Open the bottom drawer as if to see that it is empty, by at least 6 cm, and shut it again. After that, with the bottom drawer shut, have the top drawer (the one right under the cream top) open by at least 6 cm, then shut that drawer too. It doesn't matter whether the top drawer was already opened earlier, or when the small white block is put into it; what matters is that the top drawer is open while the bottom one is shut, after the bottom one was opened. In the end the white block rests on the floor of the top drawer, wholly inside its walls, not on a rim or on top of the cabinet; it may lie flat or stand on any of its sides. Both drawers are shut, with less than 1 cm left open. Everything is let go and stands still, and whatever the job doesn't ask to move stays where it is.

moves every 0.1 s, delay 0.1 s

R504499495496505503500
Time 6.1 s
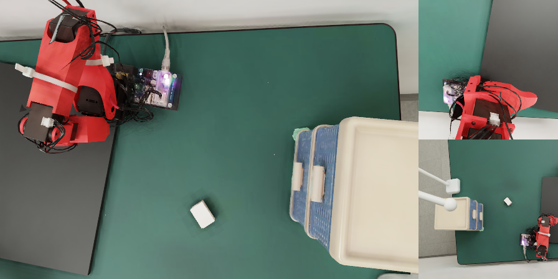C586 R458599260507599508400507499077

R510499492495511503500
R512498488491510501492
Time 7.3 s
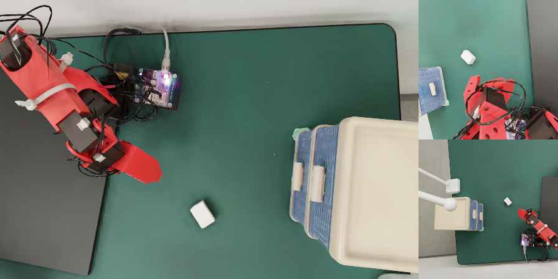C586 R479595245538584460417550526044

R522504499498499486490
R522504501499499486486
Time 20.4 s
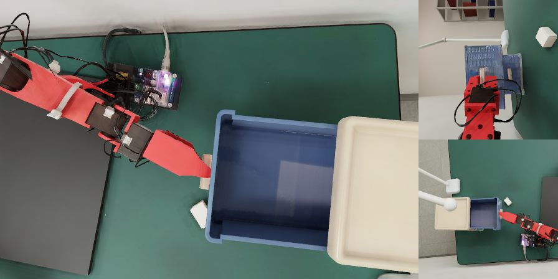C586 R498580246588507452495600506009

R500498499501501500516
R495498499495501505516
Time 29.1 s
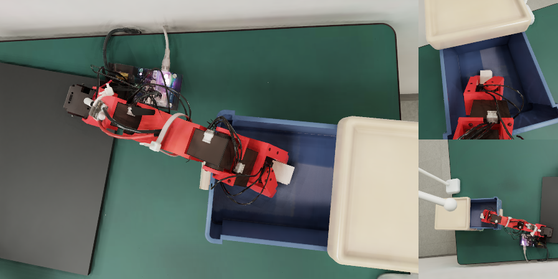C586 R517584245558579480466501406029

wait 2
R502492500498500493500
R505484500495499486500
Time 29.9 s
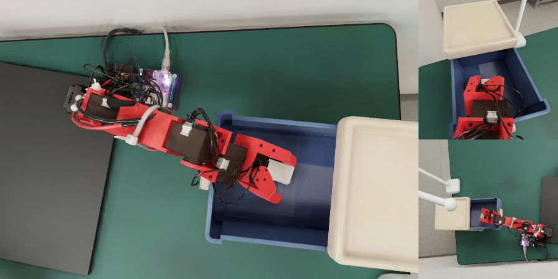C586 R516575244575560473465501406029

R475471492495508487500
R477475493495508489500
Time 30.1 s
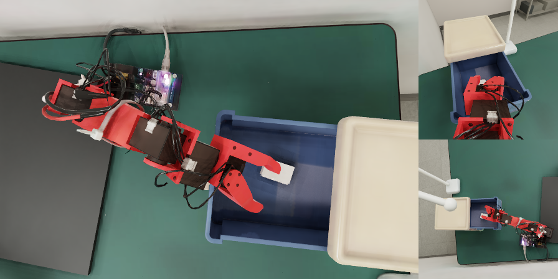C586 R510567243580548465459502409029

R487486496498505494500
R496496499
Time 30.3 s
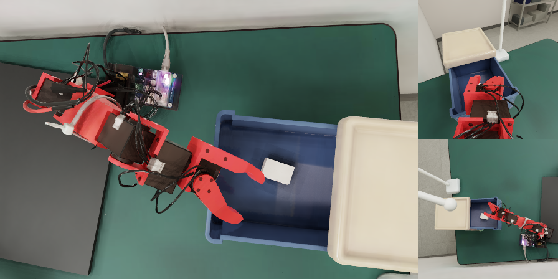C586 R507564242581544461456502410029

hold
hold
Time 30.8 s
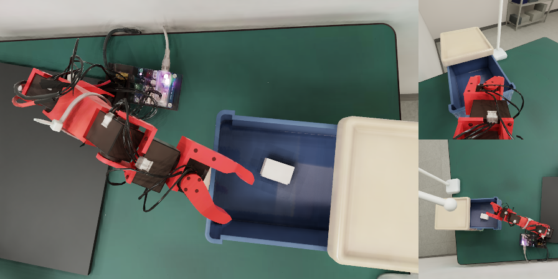C586 R504564242580544459454502411029

R470505503497507495500
R474509503497507495500
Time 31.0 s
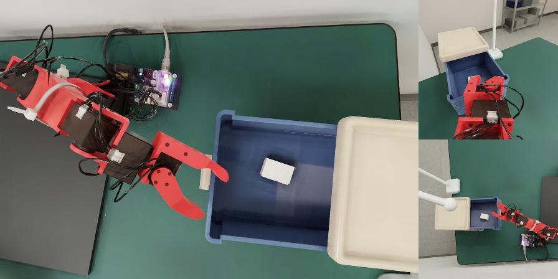C586 R498565243580540455450503414029

R481513502497506494500
R492517501497503495500
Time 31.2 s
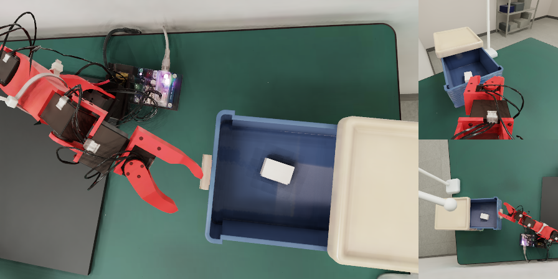C586 R493567243579536450446503416029

R500519500497501496500
R507513499499498498500
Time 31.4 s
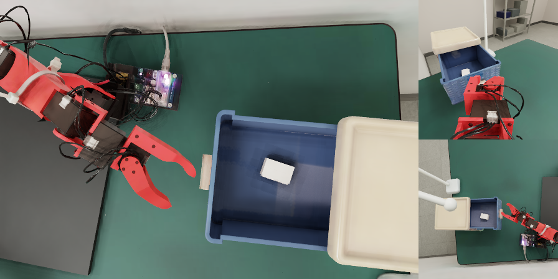C586 R493572243580531448444503417029

R512506499500496499500
R516502499500495500500
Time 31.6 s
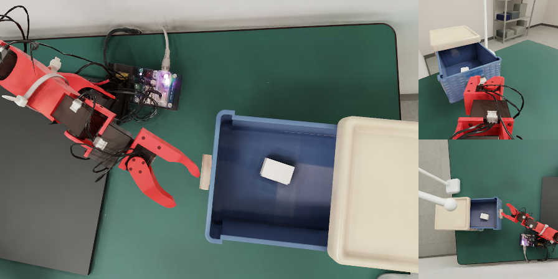C586 R494573243580529448445503417029

R518500499500495500500
R525499497499494499500
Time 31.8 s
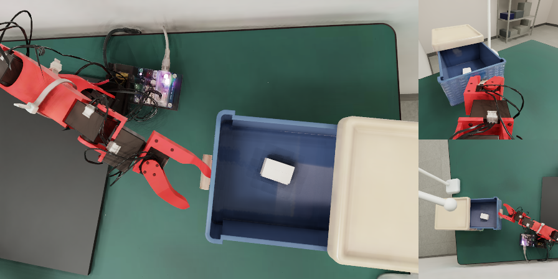C586 R498573242582530451448503414029

R532499497499493500500
R535499497500493500500
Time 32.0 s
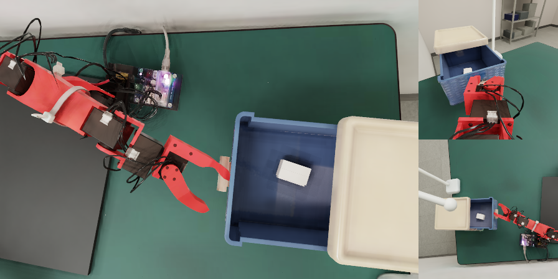C586 R502573242584530454451502413029

R536500497499494499500
R533500497499495499500
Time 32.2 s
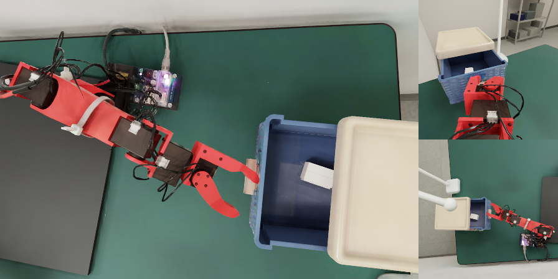C586 R509573241586530458456502410029

R531500498500495500500
R524500499500496500500
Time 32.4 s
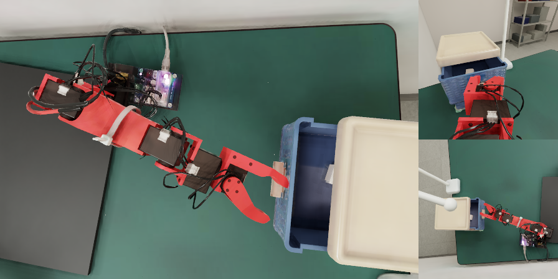C586 R516572240588528461459502409029

R518501499
R513501500
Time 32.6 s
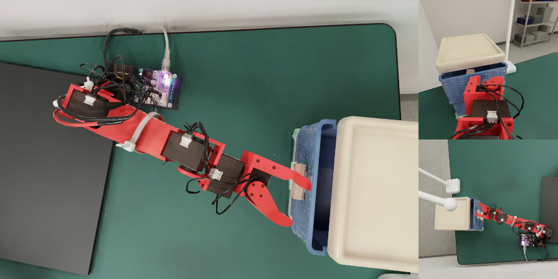C586 R520572239588528462460501408029

R510501500
R507501501500499500500
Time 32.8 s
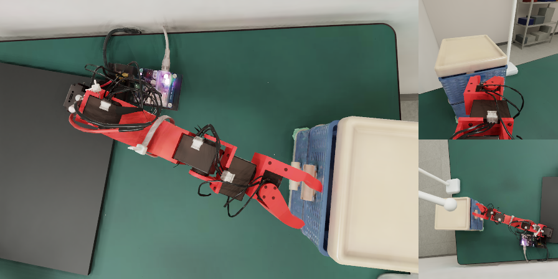C586 R522572239589528463461501408029

R505501501
R492493502500500501508
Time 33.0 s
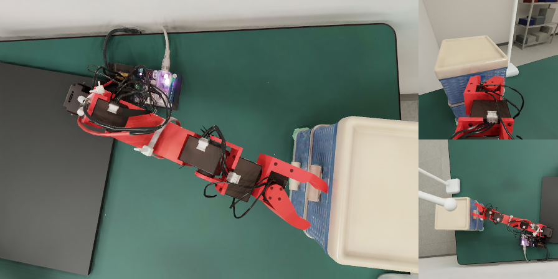C586 R524572239589527463461501408029

R482486503500501501508
R474478503500503499516
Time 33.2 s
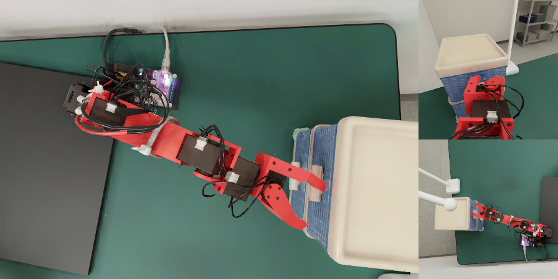C586 R522571239589529463462501408032

R470477503501504500513
R481485501500503499509
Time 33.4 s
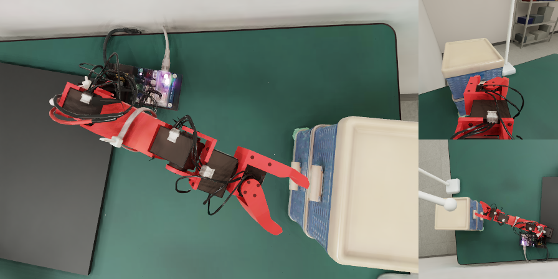C586 R516566240588529462460502408040

R495495500
R500502499
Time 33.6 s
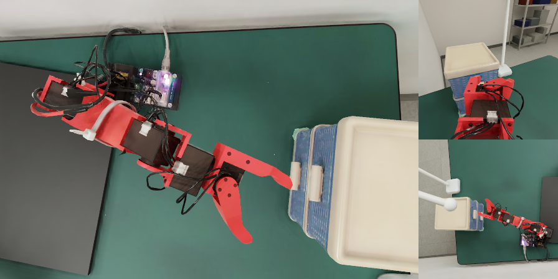C586 R513564241588527461459502409046

hold
hold
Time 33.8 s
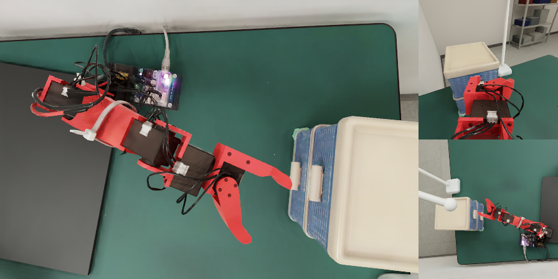C586 R513564241588527461459502409046

hold
hold
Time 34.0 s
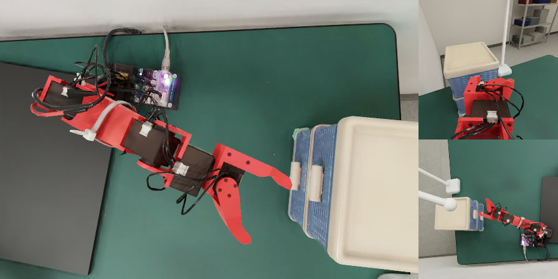C586 R513564241588527460458502409046

hold
hold
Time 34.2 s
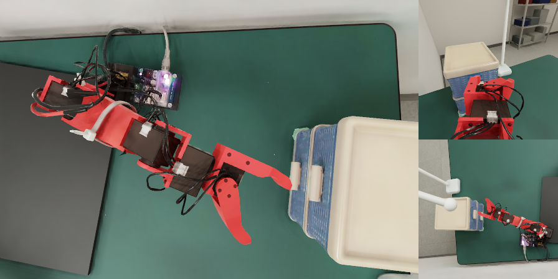C586 R513564241588527460458502409046

hold
hold
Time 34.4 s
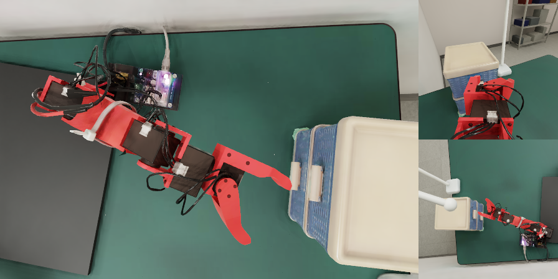C586 R513564241588527460458502409046

hold
hold
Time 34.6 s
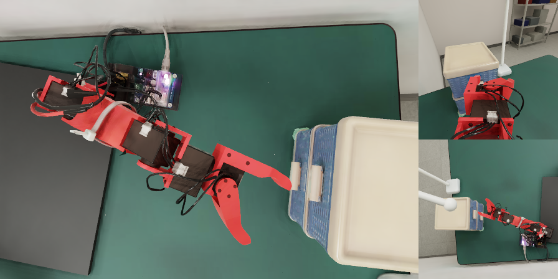C586 R513564240588527460458502409046

hold
hold
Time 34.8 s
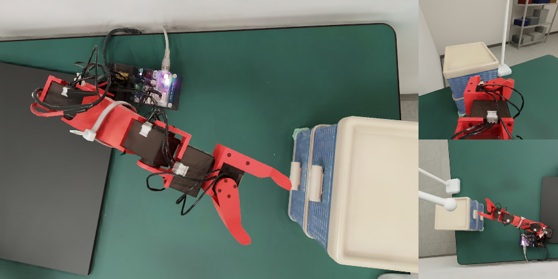C586 R513564240588527460458502409046

done
